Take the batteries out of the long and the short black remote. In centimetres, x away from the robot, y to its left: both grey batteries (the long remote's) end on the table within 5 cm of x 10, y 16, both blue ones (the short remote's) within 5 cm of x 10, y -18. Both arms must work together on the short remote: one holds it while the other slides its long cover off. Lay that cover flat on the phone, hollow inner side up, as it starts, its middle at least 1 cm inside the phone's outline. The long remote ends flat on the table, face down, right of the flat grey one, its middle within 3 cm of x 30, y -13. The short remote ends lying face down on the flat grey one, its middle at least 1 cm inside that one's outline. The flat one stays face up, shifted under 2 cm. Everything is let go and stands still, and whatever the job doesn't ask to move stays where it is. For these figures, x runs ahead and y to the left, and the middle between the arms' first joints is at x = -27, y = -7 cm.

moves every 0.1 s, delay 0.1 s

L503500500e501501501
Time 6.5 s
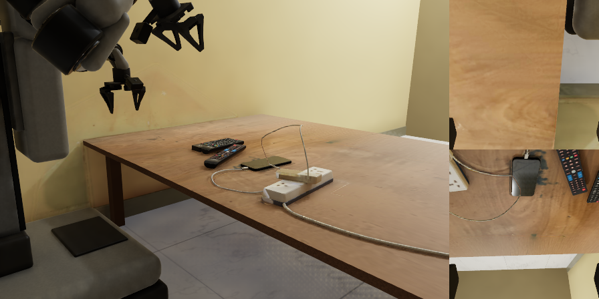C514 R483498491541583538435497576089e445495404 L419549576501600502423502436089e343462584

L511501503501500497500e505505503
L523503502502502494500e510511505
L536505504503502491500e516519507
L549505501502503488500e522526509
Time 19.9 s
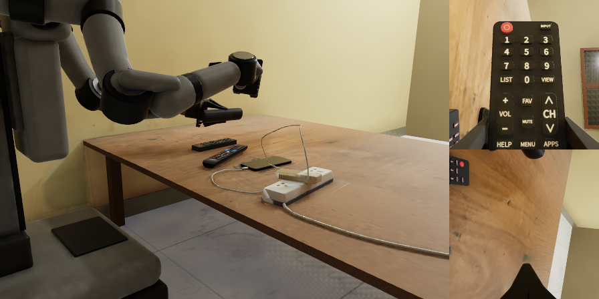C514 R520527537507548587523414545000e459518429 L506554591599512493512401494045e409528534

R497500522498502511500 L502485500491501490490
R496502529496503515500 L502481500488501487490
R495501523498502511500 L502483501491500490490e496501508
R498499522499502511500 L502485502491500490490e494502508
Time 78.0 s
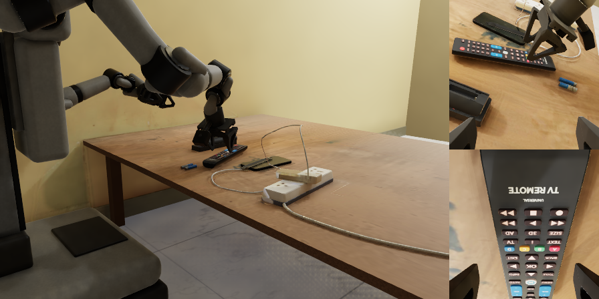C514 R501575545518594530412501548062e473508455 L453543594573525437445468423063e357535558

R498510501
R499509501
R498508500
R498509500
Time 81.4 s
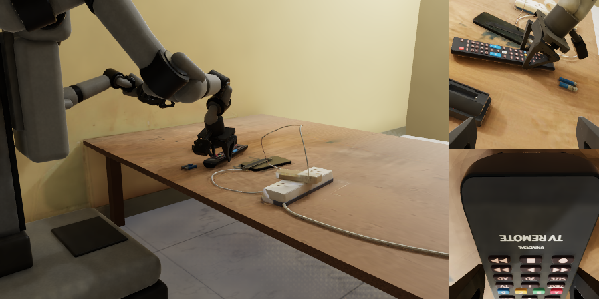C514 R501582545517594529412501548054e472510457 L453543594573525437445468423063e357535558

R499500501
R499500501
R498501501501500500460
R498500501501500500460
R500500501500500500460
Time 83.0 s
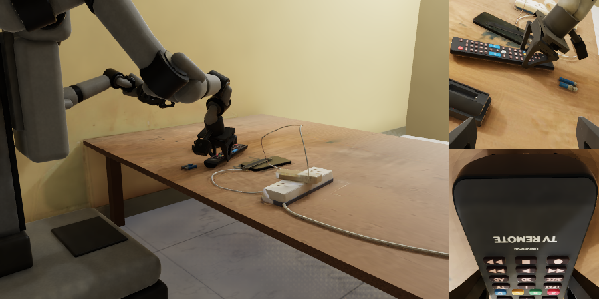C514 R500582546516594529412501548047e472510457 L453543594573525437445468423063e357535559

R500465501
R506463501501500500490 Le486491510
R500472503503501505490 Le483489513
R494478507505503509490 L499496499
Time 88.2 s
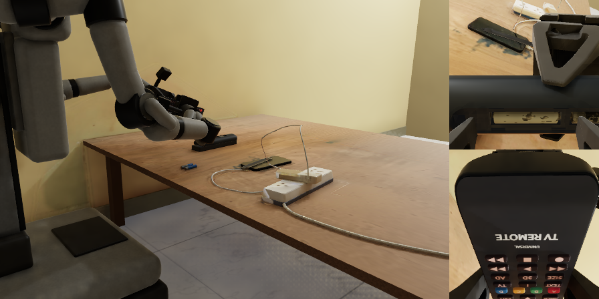C514 R459544583448489584538408511046e454531473 L459544588573522436443468424063e350527567

L504504500
L504505499
L504506499
L504506498
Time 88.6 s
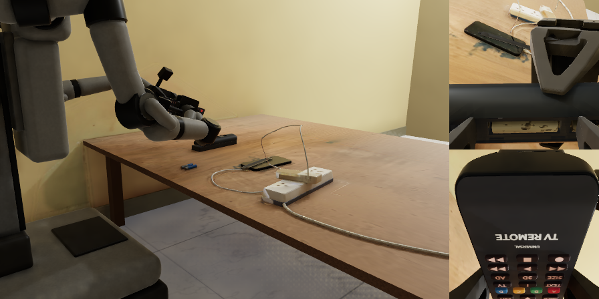C514 R459544583448489585538408511046e454531473 L461544587573522435442468425063e351527568

L504506497
L503506498
R498499501 L502505498
R498499501 L501504499
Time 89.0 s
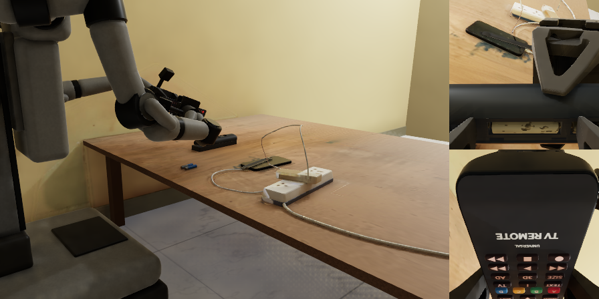C514 R460545583449489585538408511046e454531473 L462544587573522436443468424063e351527567

R498500501 L501505499502501500489
R498500501 L501505499502501500489
R497499501 L501504499502501500486
R496499501 L501504500502501500493
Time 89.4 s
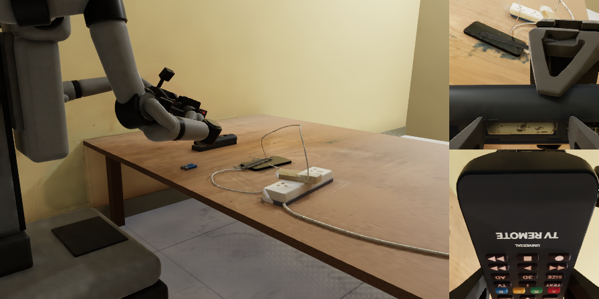C514 R461545583449489585538408511046e454531473 L462544586573522435442468425051e352527567

R496499501 L501504501502500500487
R496498501 L501504501502500500491
R496498501 L501504500502500501495
R495499501 L500504500
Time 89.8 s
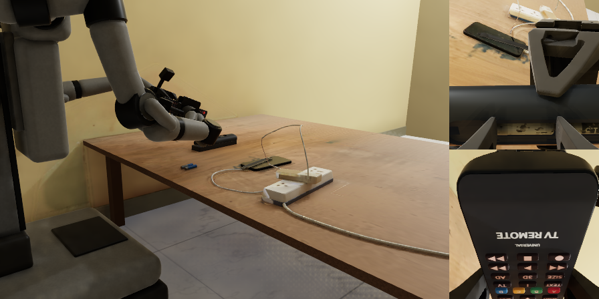C514 R461545583449489586538408511046e454531473 L462544587573521435442469425037e352527567

R495498501 L500504500
R496498501 L500504501
R496498501 L500505501
R496498501 L500505501
R496498501 L500505501
R496498501 L500505501
R496498501 L495503506502500501523
R496498501 L489502511502500501523
R498499501 L491502508501500501514
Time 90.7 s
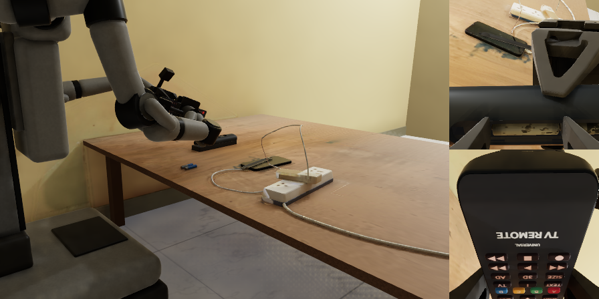C514 R459545583448489585538408511046e454531473 L461544587573522435442469425051e352527567

L492502505
R503501500 L492502505
R502501500 L494503503
L498503499
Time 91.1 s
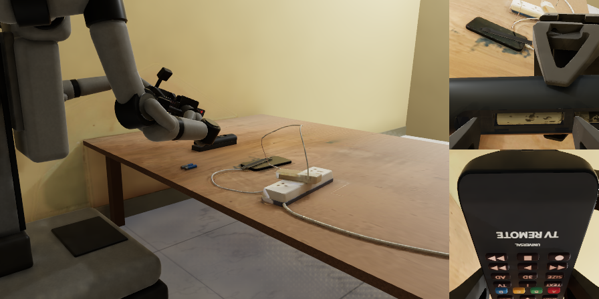C514 R459545583448488585538408511046e453531473 L459544589572523435442469425058e351526568

L501503496
L503503496
L504503497
L502503499
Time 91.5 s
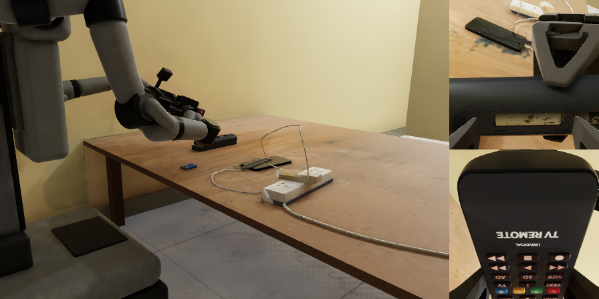C514 R459545583448488585538408511046e453531473 L460545588572522434442469425058e351527568

L501503500
L503504500
L504504499
L504504497
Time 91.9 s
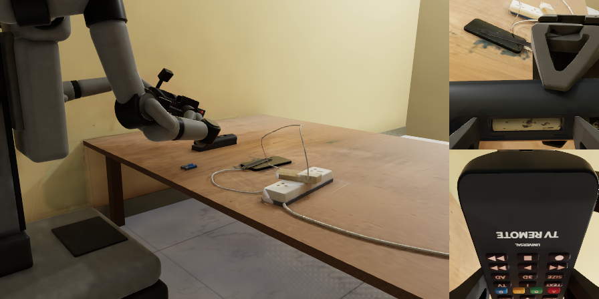C514 R459545583448489585538408511046e453531473 L461545587573522435442469425059e351527567

L502504498
L501504499
R498499501 L501504499501500500494
R498499501 L501504498501501500494
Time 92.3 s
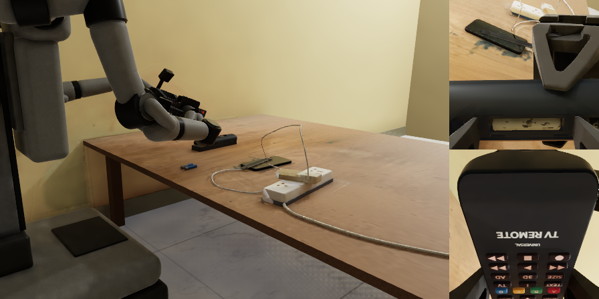C514 R460545583449489585538408511046e454531473 L461545587573522435442469424058e351527567

R498499500 L501504498501500500489
R497498500 L500504499501500501492
R496498500 L500504500501500501487
R497498501 L499504500501500501491
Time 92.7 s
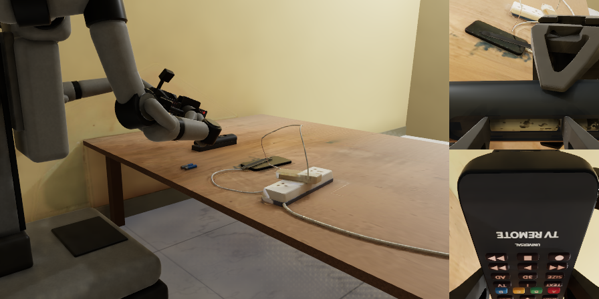C514 R460545583449489585538408511046e454531473 L462545587573522435442469424044e352527567

R497498501 L499502499501501500495
R497499501 L500502500501500500495
R498499501 L500501499501500500495
R497498500
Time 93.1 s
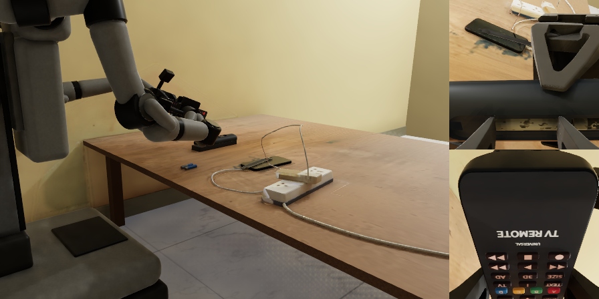C514 R460545583449489586539408511046e453531473 L462546587573523435442470424038e352527567

R497498500 L500502501
R497498500
R497498500 L500502501
R497498500
R497498500 L495500505500500501522
R497497500 L490498510500500501522
R497498500 L491498509500500500514
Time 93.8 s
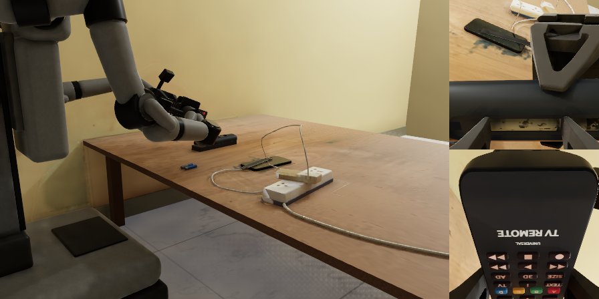C514 R459545583449489585538408511046e453531473 L461546587572523435442470425051e352527567

R503500501 L492498506499501500500
R504502499 L493497506498502499500
R503502499 L496497504
R503503499 L500496502499502499500
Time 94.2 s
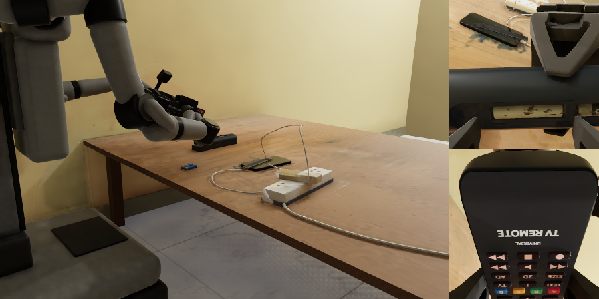C514 R458544583448488584538408511046e453531473 L459547588570523433440468426058e351526568

R502502500 L504495499
R502501500 L505495499
L505498497
L503499500e498496504
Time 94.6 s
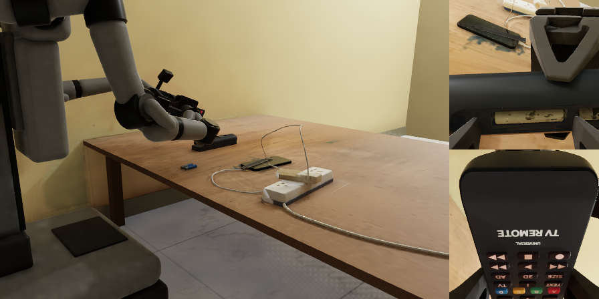C514 R458544583448488584538408511046e453531473 L460546588569522432439469427058e352526569

L503499500e498495504
L503498500
L503497499
L504497498
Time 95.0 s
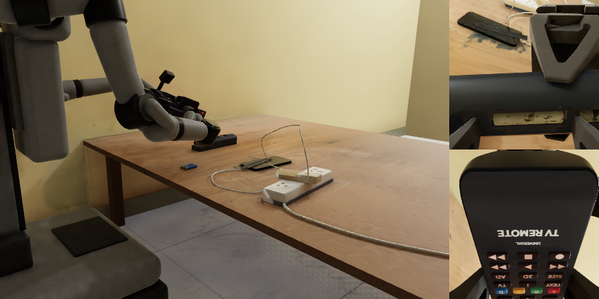C514 R459545583448489585538408511046e453531473 L461547587569524432439469427058e352525569

L503497499
L502496499
R499498501 L502496499498499498494
L502496498498499498494
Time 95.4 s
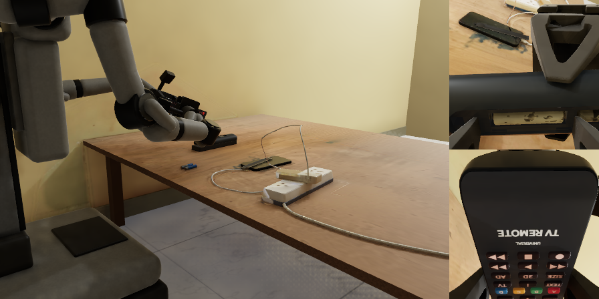C514 R460545583449489585539408511046e453531473 L461547587570524432439469427057e352525569

R498499500 L502496499498499498489
R498499500 L500497500498500499493
R498499500 L500497499498500499487
R498499500 L501497499499500499490
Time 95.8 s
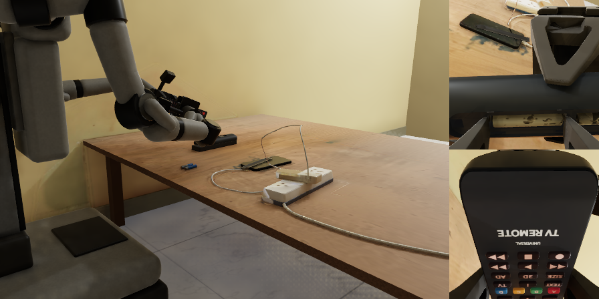C514 R460545583449489585538408511046e453531473 L462547587570524433439470427043e352525569

R498499500 L501497499499500499494
R498499500 L501497499499500499495
R498500500 L500497499499500499495
R498500500 L500498499499500499505
R498500500 L500498500
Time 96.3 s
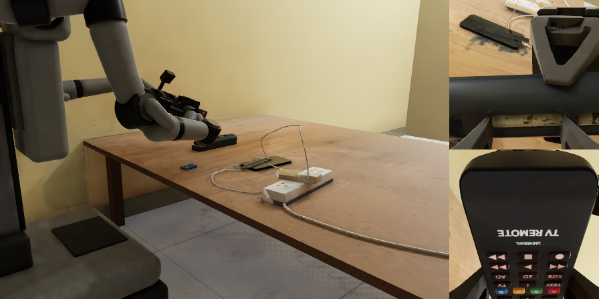C514 R460545583449489585538408511046e453531473 L462547587570523433439470426042e352525569

hold
L501498499
L501498499
L497496501
L493495503
L488495507
L485496509
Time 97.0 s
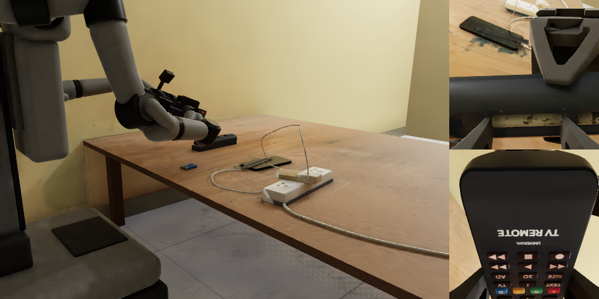C514 R459545583448488585538408511046e453531473 L461546587570522433439469427042e351525569

R503502499 L480499514501500502500
R503502498 L477502515503500502500
R502502499 L473511510508500504500
R502501499 L470518504512500506500e472491499
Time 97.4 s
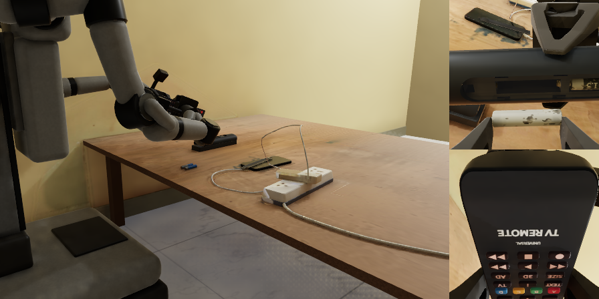C514 R458544584448488584538408511046e453531474 L452547593570527434441471425042e345523570

L469527501516499508500e469491497
L469532503517498510500
L478525502513499508500
L477527503514499508500
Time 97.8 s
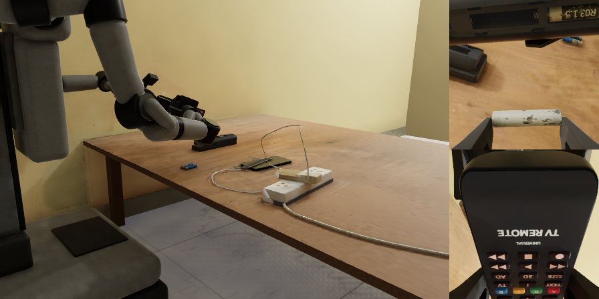C514 R458544583448488584538408511046e453531474 L443554592569541440443479420042e336521568

L474529505518498509500
L478526504514499508500
L477528502513499508500
L475528505516499508500
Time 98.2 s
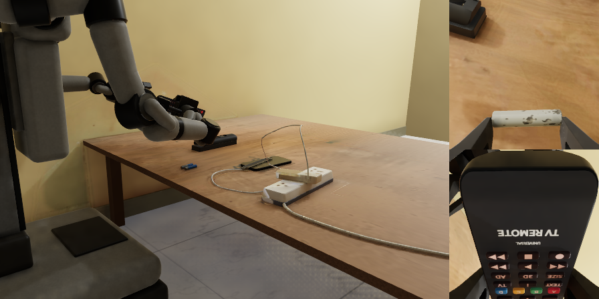C514 R458544583448488584538408511046e453531473 L436562592566555449447487416042e329519566

L478525504514500508500
L483524502510500507500
L487521505510500505500
L488520506509500504500
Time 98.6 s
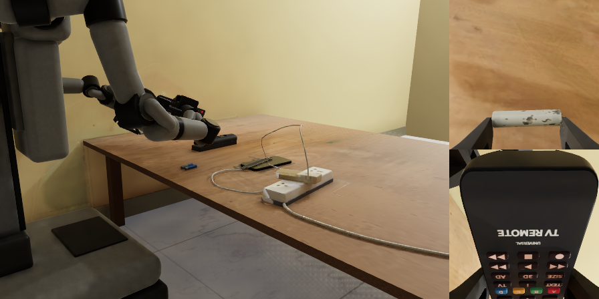C514 R458544583448488584538408511046e453531473 L430570592563565458448494415042e325518563

L490516505507500504500
L493513506505500503500
L495513506505500502500
L496513506505501502500
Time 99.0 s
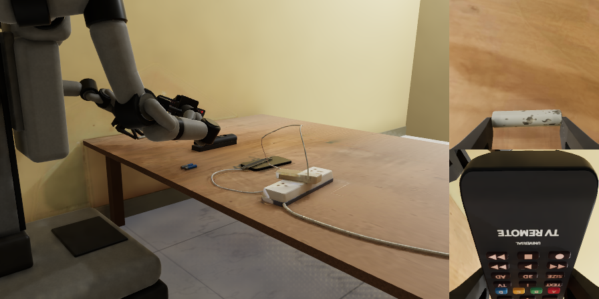C514 R459544583448488584538408511046e453531473 L428575592562568461449498414042e324519562

L496511506504500503500
L496509507504500502500
L497507508504500502500
L497509507504500502500
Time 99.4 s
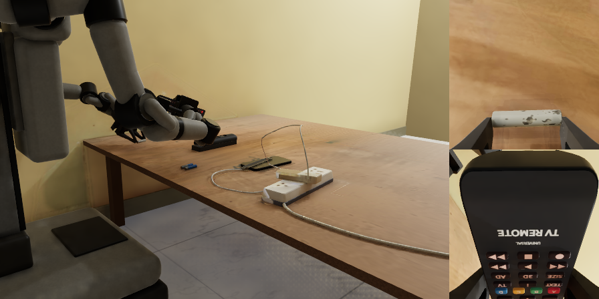C514 R459544583448488584538408511046e453531473 L427578591562568461449498414042e324519562

L497509507504501502500
L497507508504501502500
L497504508504500502500
L498502506504501502500
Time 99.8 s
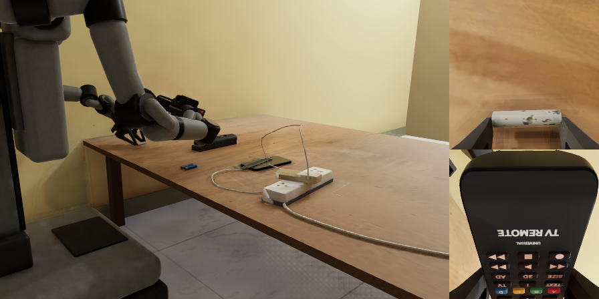C514 R459544583448488584538408511046e453531473 L427580592562568461449497414042e325520562

L497503506504501502500
L497503506504501502500
L497503506504501502500
L498501504503500501500
L499501503
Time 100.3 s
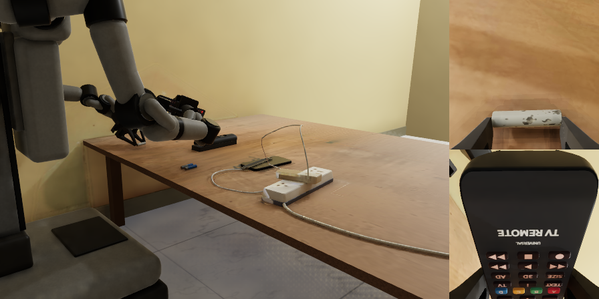C514 R459544583448488584538408511046e453531473 L427580593561570463449499414042e325520562

L499502501
hold
hold
hold
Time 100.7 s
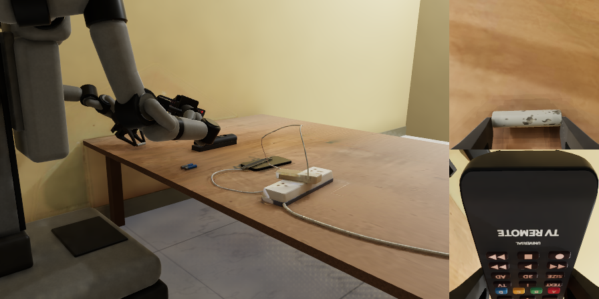C514 R459544583448488584538408511046e453531473 L427581593561570463449500414042e325520562

L500500500500500500514
L500500500500500500508
L503480499498500499514
L505461497495500498508
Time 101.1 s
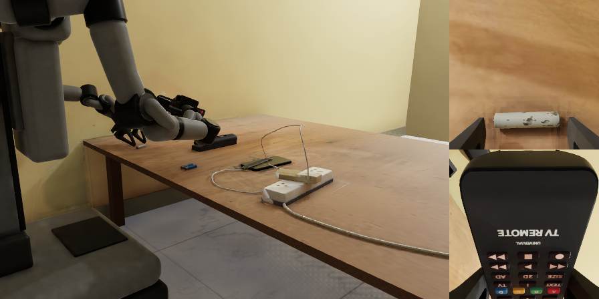C514 R459544583448488584538408511046e453531473 L427580593561571464449500414052e325519562

L512452490488501495506
L517456483483501492500
L520460481480501491500
L523457483479501489500
